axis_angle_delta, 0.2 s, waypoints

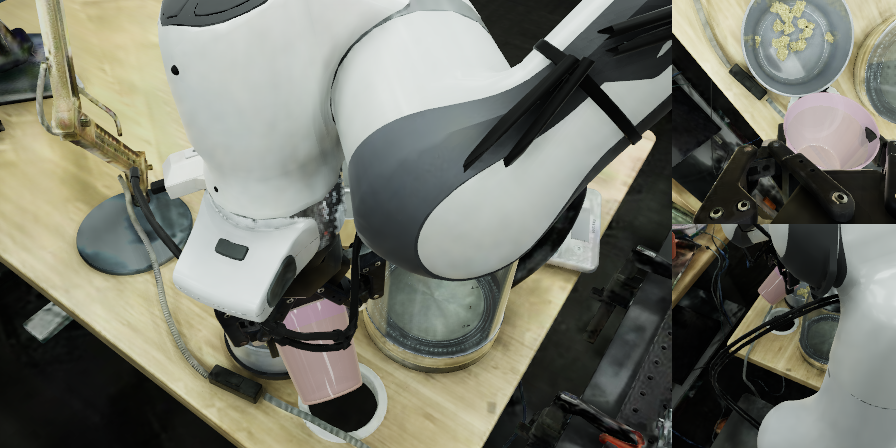R 416 319 119, -3 -10 -99, -54 -84 10, 72. Camera 217 539 587, 42 -53 -74, -79 -61 0

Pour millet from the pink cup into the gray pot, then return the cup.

position: -5.2 -1.1 -0.8; rotation: -0.43 -0.90 0.09 18.7; gripper: 3.2
